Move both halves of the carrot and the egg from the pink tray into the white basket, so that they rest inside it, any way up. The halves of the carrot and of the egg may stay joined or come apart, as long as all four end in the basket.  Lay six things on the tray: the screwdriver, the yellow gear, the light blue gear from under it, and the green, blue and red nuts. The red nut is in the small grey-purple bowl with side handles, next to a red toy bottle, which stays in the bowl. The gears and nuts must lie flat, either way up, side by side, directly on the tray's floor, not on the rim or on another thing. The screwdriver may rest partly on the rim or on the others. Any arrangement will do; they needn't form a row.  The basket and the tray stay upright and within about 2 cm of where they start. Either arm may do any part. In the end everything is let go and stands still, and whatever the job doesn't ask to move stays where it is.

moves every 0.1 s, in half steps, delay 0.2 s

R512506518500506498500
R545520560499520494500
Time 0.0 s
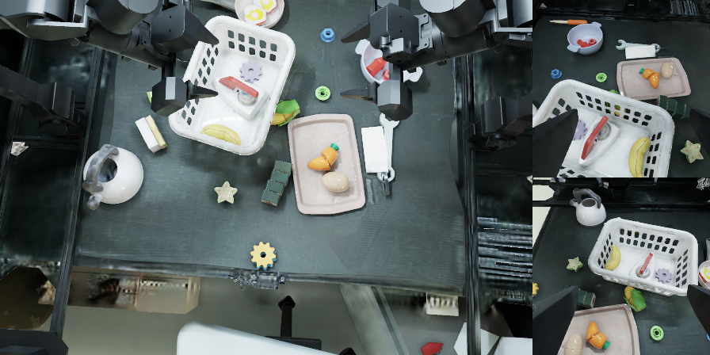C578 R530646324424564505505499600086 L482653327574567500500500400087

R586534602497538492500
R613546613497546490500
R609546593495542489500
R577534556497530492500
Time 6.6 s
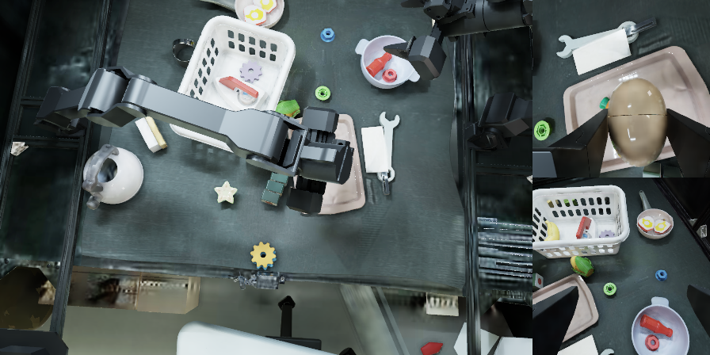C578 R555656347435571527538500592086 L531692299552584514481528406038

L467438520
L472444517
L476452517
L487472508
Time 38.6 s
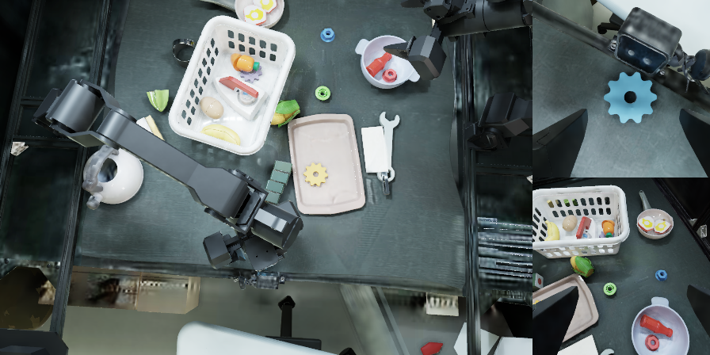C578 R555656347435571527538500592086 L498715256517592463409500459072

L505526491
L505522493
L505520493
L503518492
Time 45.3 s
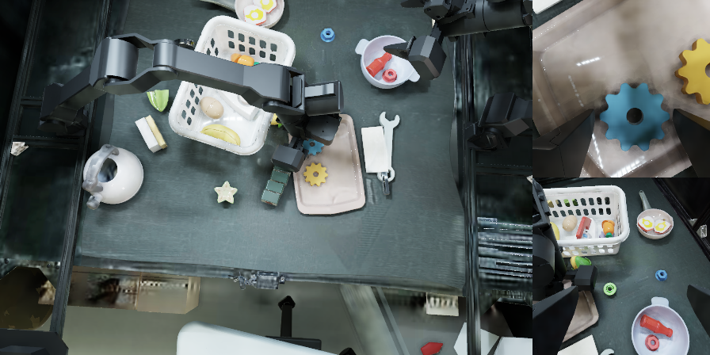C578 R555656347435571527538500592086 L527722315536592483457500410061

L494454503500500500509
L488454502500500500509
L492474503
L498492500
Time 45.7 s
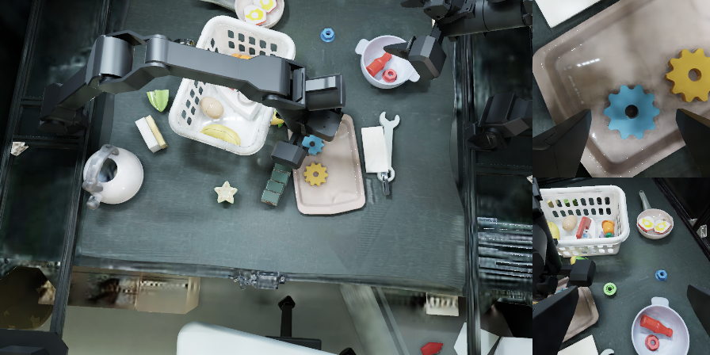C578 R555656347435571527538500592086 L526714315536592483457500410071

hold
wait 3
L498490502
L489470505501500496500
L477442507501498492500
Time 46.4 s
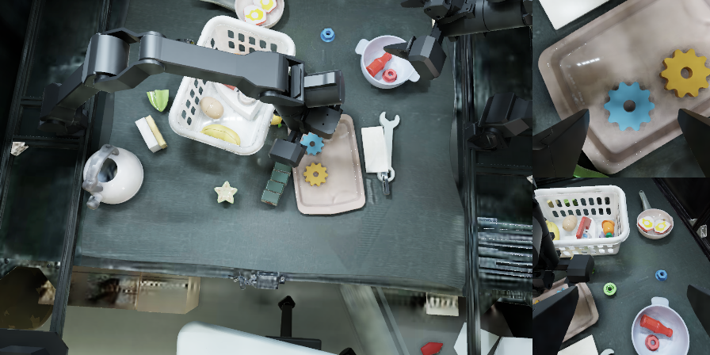C578 R555656347435571527538500592086 L526712315536592483457500410069

L465416510504498488500
L452398514506496487500
L437386518506496485500
L423382518506494483500
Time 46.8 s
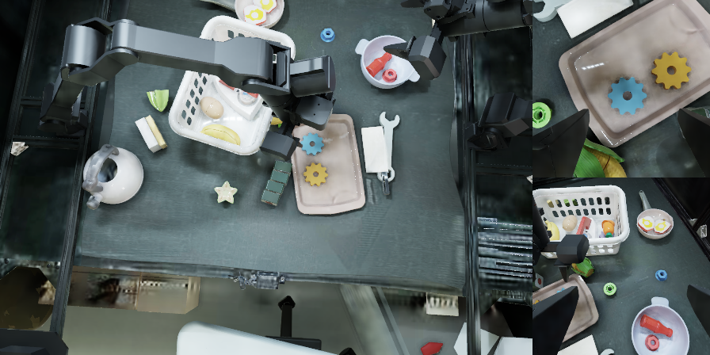C578 R555656347435571527538500592086 L520696317543589486458505409069

L411386521507494481500
L402394522507494481500
L397406519504494482500
L399418519504494482500
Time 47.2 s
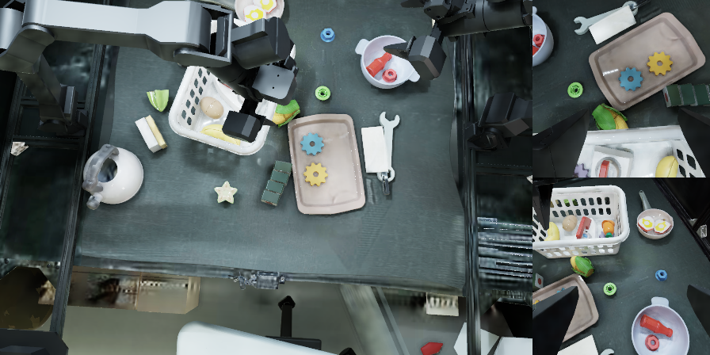C578 R555656347435571527538500592086 L504672321555583491463515408069

L403436518504494482500
L411452515506496485500
L426466513505496489500
L444476511503496492500
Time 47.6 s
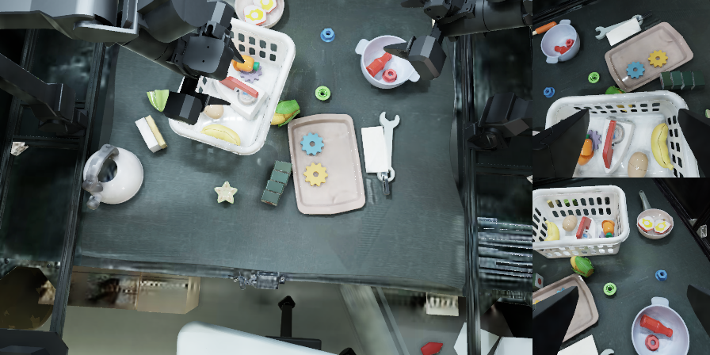C578 R555656347435571527538500592086 L484657324565576496469522408069

L467488506
L486496502
hold
hold
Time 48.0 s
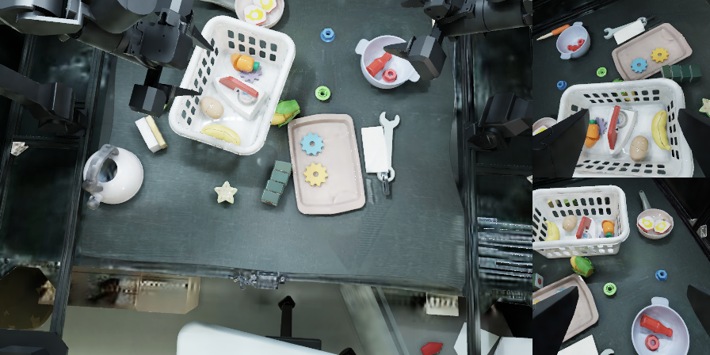C578 R555656347435571527538500592086 L477654326568573498471525407069

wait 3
R492510503499500496500
R469538506495498489500
R444580509491494479500
R429620505488492468500
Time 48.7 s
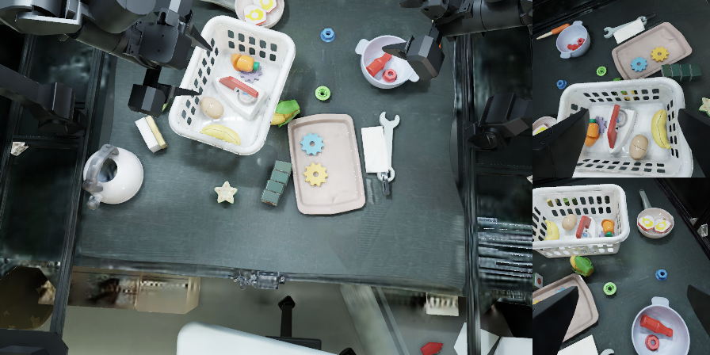C578 R553659348437573526538500593086 L477654326568574498471524407069

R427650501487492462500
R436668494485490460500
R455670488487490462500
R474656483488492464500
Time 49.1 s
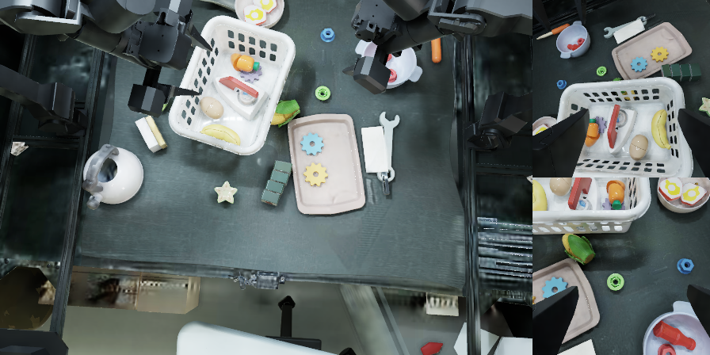C578 R539687348455588515532500595086 L477654326568574498471524407069

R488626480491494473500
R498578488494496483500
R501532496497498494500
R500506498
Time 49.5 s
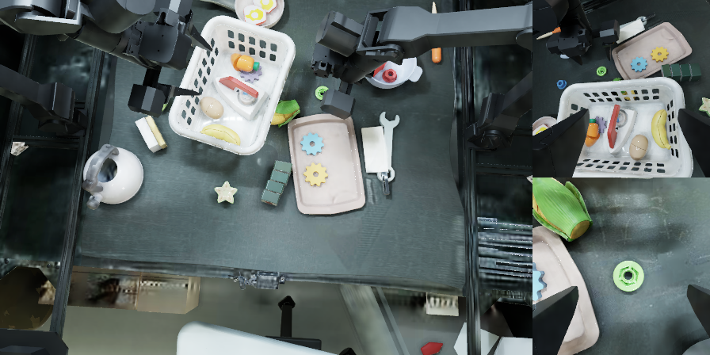C578 R536712344473596507528501596086 L477654326568574498471524407069

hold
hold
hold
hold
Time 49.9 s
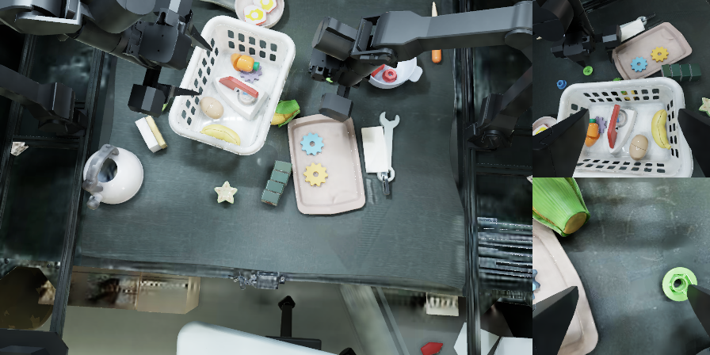C578 R536713344474596507528501596086 L477654326568574498471524407069

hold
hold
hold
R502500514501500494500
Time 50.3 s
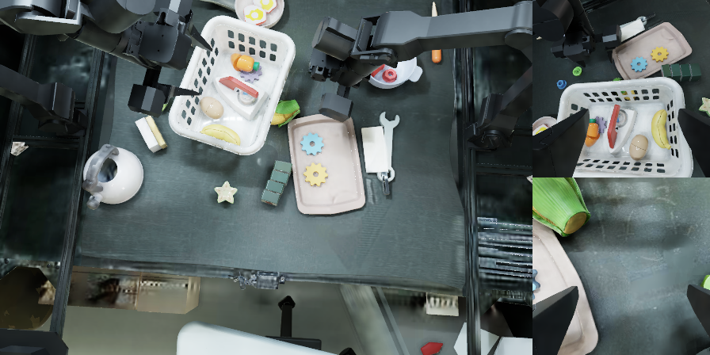C578 R536713344474596507528501596086 L477654326568574498471524407069

R510500548500500482500
R522502583496502469500
R533500601490502465500
R539500592488500468500
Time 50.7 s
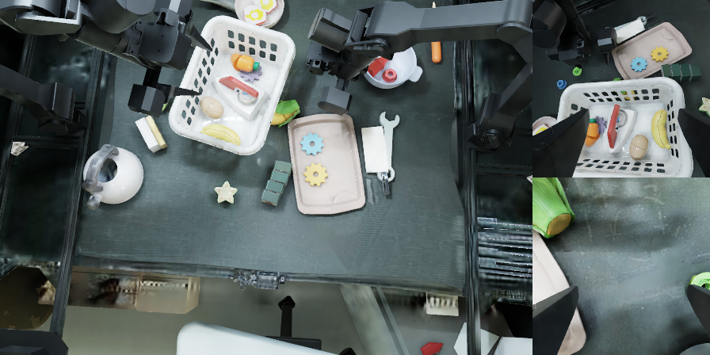C578 R537713353484599505528500596086 L477654326568574498471524407069

R531500560491498479500
R515500526495498489500
R503500504
hold
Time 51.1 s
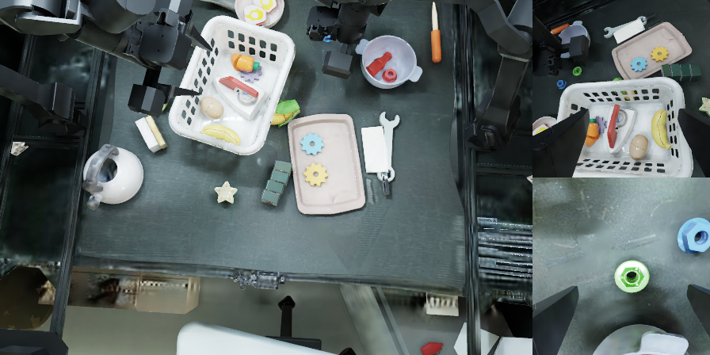C578 R543713366500600499528501596086 L477654326568574498471524407069

hold
hold
hold
R500512500500502500466
R500526498500500500466
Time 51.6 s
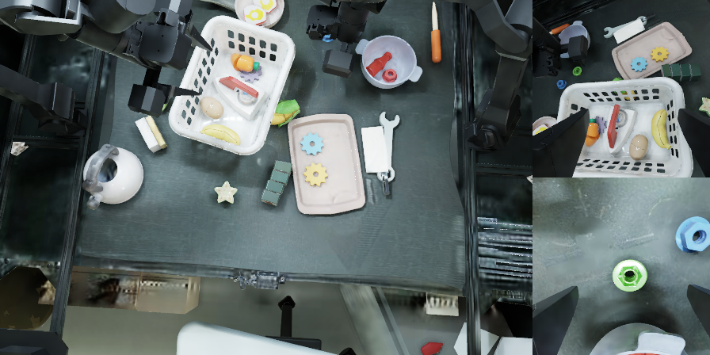C578 R543713366500600498528501596086 L477654326568574498471524407069

R502532496500500500480
R500526498
R502524500500500500506
R500522500
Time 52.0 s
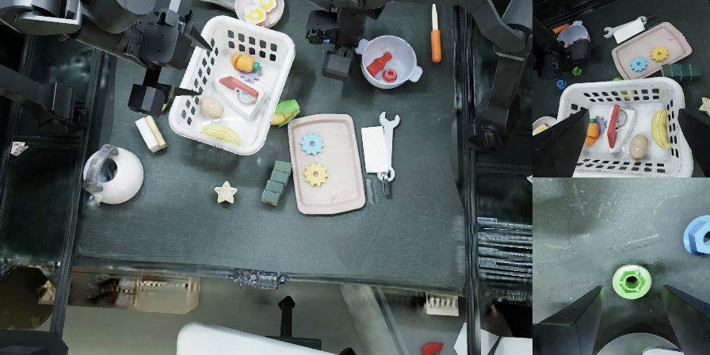C578 R544718365500600499528501596055 L477654326568574498471524407069

R500520498
R500516498
R500510500
R502508500
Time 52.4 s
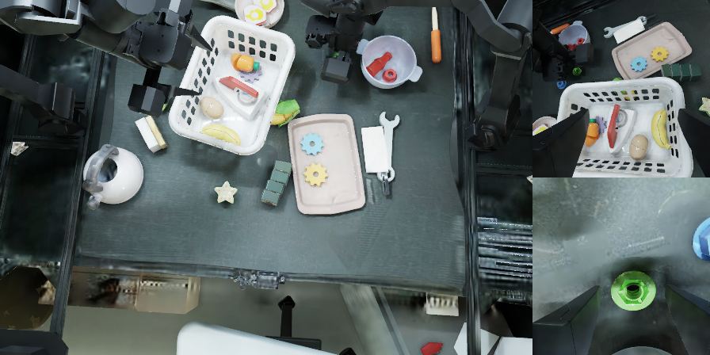C578 R544722365500600499528501596051 L477654326568574498471524407069

R500504500500500500460
R500502498500500500460
R500500498500500500472
R500502498500500498481
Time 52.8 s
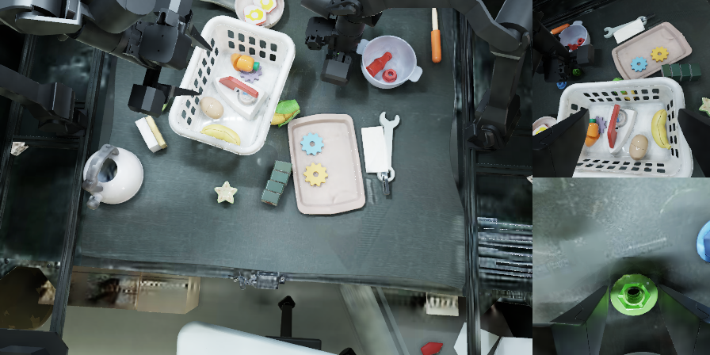C578 R544723365500600499528501596029 L477654326568574498471524407069

R500500500500500500481
R500500500500500500481
R500496500
R500490500
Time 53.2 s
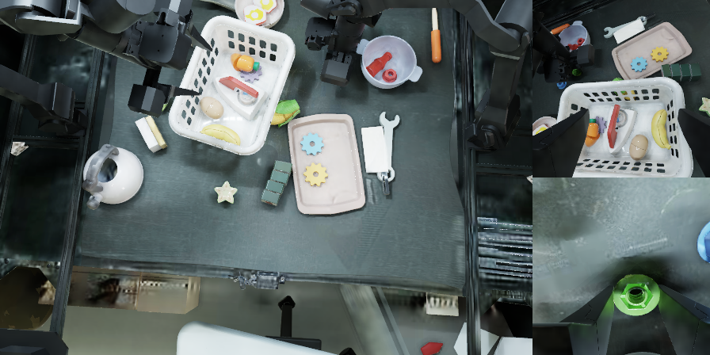C578 R544723365500600499528501596029 L477654326568574498471524407069

R500470500
R500454498
R498438486
R498432469
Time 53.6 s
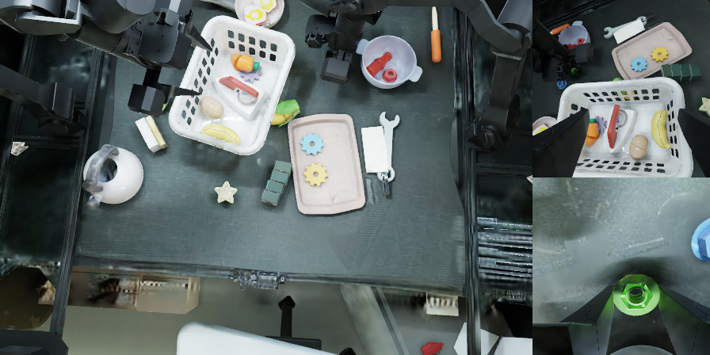C578 R543718365500600499528501596029 L477654326568574498471524407069

R497434463
R497442463
R497468479
R499488494
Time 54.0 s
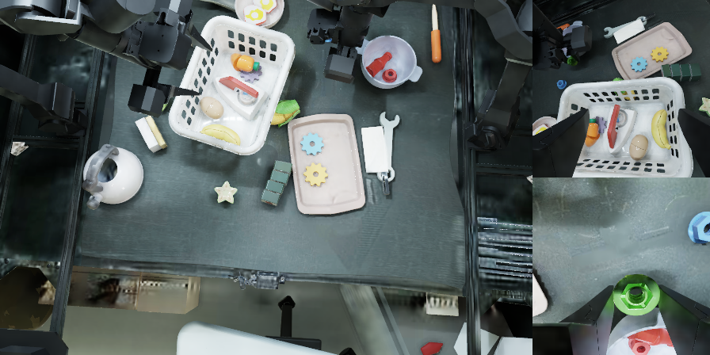C578 R543705359500600499527501596029 L477654326568574498471524407069

hold
hold
hold
hold
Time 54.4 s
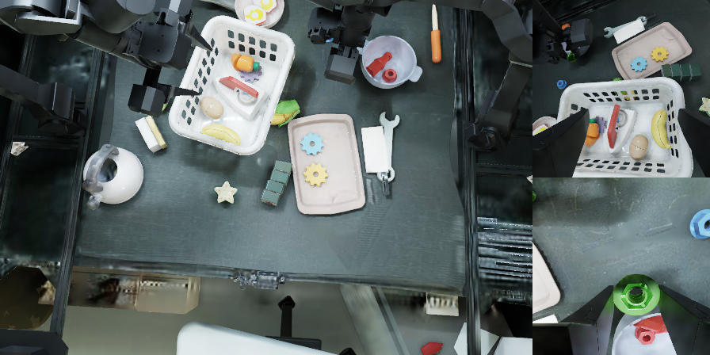C578 R543704358500600499528501596029 L477654326568574498471524407069

R495502489500498500490
R483510460500492500490
R472520420500482500490
R467528383500472500490
R473532362500468500490
R485534351500466500490
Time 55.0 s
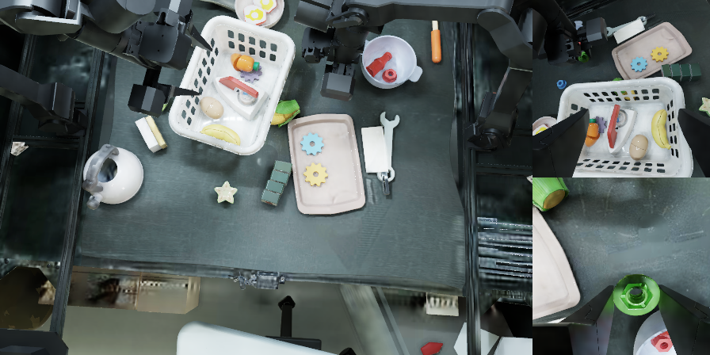C578 R538707344500600499516501599029 L477654326568574498471524407069

R499534353500466500490
R509530370500470500490
R515522399498476500490
R512514439500486500490
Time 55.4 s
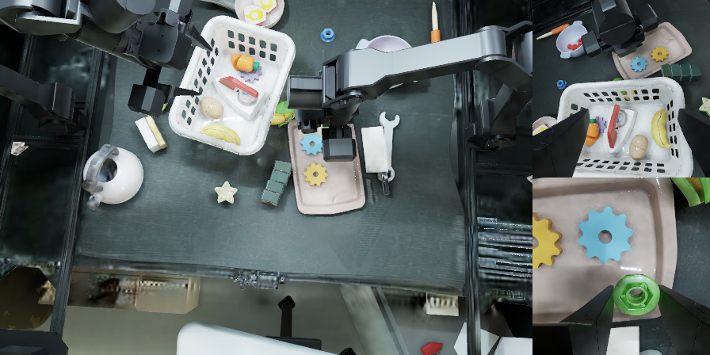C578 R537713315501600499493501600029 L477654326568574498471524407069

R505506476
R501500496
hold
hold
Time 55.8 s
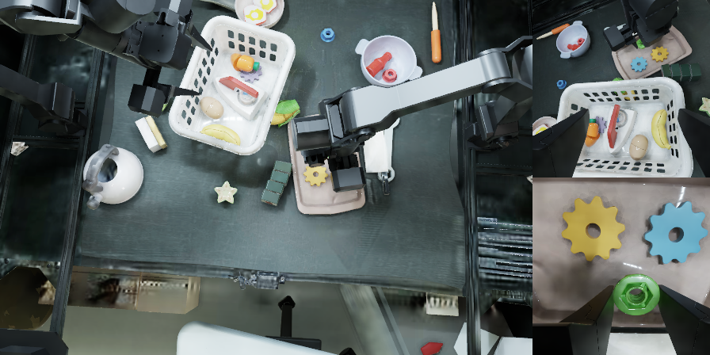C578 R538715307500600499487501599029 L477654326568574498471524407069

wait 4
R504512499
R508524497
R508518499
R502516500
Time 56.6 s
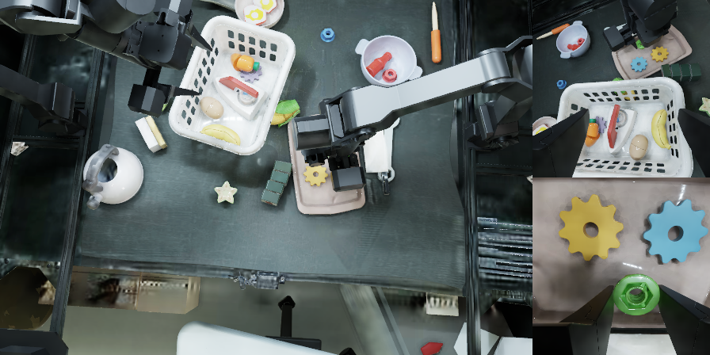C578 R539717307500600499487501599029 L477654326568574498471524407069

R500518502
R500520500
R500516500
R500510500
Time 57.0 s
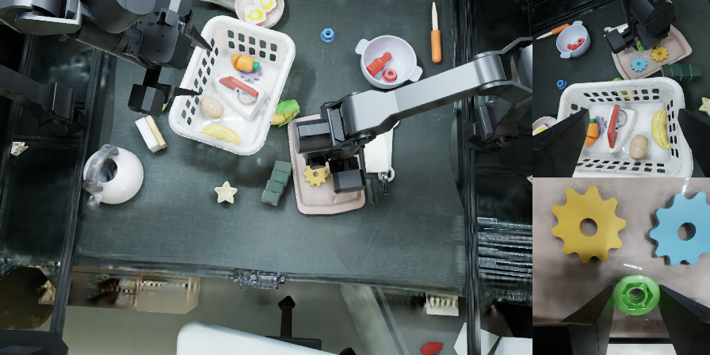C578 R540720307500600499487501599029 L477654326568574498471524407069

R502508500
R502504500500500500516
R500502500500502500516
R500500500500500500514
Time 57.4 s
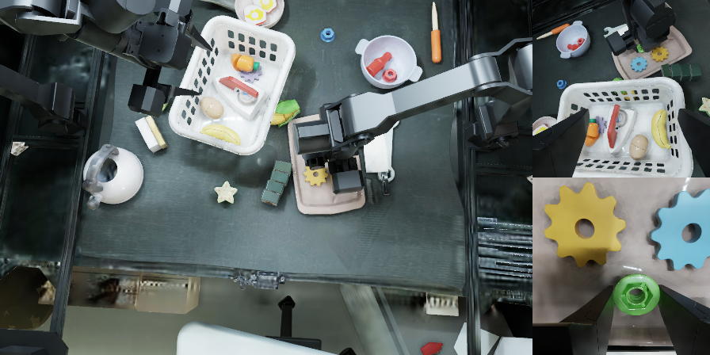C578 R540722307500600499487501599030 L477654326568574498471524407069

hold
hold
hold
hold
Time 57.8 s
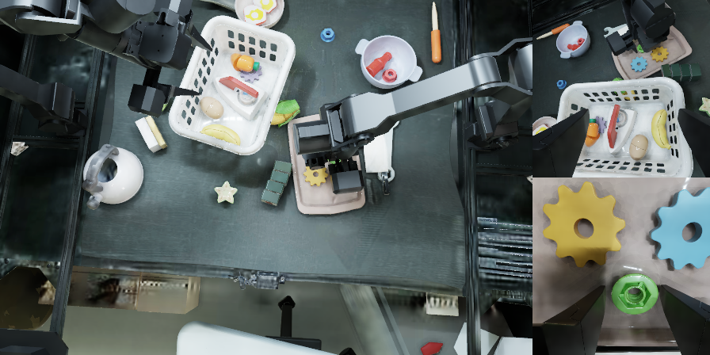C578 R540722307500600499487501599042 L477654326568574498471524407069

hold
R500496500
R500490500
R500474500
R502460502
R500448512500500500510
R499440522500500500510
